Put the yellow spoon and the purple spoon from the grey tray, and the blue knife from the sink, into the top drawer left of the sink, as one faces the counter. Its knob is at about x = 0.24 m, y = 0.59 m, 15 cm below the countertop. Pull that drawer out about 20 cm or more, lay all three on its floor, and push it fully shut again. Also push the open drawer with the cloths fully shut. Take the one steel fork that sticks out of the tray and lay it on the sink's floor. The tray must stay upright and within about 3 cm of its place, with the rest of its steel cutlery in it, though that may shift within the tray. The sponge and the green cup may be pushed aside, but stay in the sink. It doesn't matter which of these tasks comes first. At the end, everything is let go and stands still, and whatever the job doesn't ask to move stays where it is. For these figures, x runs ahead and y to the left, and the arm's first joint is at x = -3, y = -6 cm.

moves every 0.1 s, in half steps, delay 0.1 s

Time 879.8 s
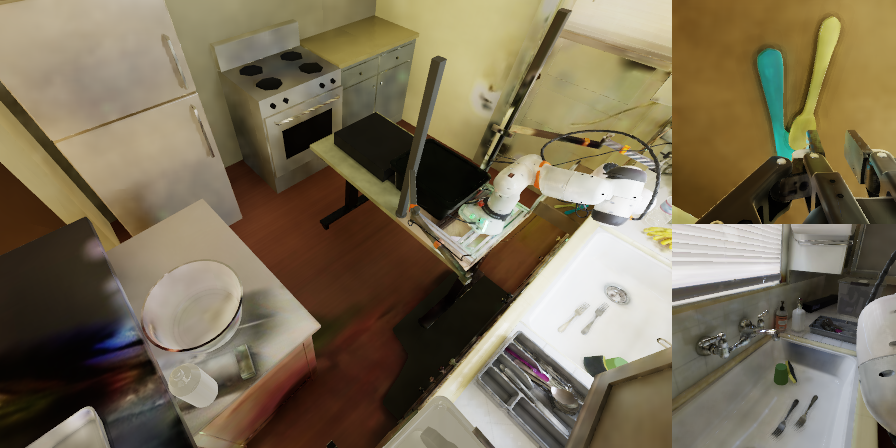C552 R826813543529588537476469592025e747703442

R401392409517522489500
R410392406509522492500e357382460
R419392402498524494500e359362490
R426396397492524497500
R430404397486526502500
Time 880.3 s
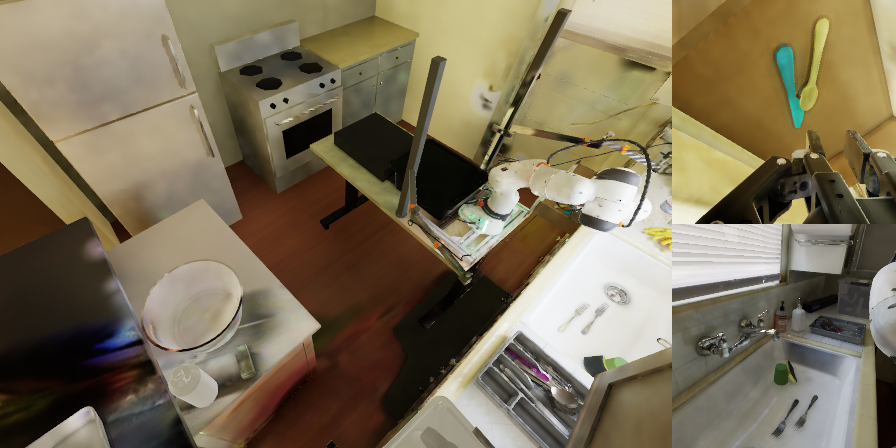C552 R818794527541581541485461591025e725692430

R434416395481526506500
R436440405478524509500
R440462415476522510500
R441482423477520512500
R445494428479520513500
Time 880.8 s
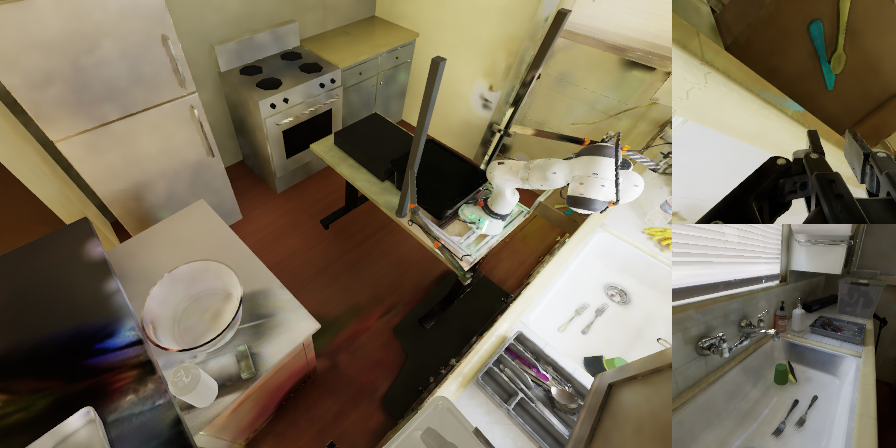C552 R813775510547583529500467594025e701673434

R448502429482520514500
R450504428484520513500
R450508428485522515491
R451510430485522515491
R451514431487522514493
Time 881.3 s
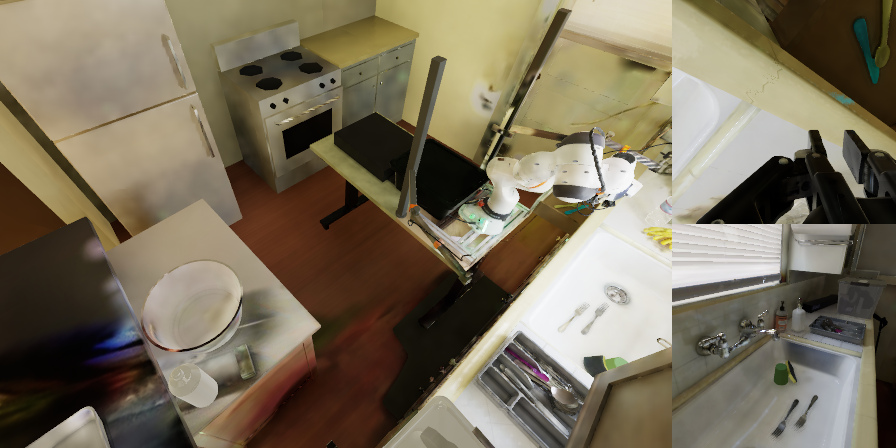C552 R808771496545588515515476596019e688666439

R452516433487522514500
R452520433487524514500
R450520434487526514500
R451524436488528514493
R452528438488528514493
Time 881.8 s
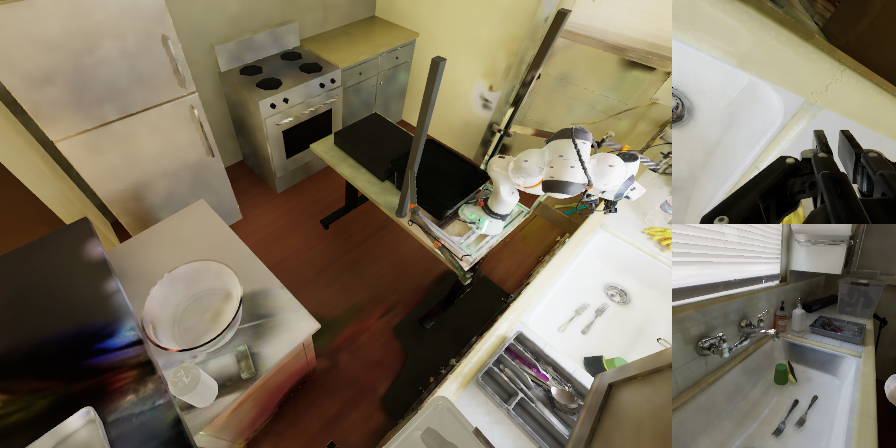C552 R803770481541591500530486594014e679664442

R460528456492522512495
R462528462491520510500
R464528465491520510500
R464528467491520510500
R469528472492518508500
